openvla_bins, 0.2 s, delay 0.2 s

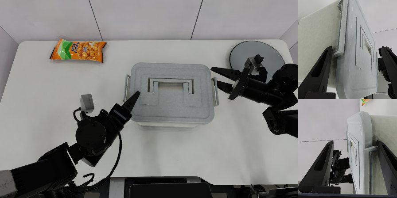R 194 -68 559, -88 -38 29, 11 43 90, 61. L -49 1 532, 48 -69 55, 40 -38 -83, 71. Camera 673, 0 -38 -92

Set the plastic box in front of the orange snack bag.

128 128 127 129 127 128 158 128 128 128 128 129 128 186
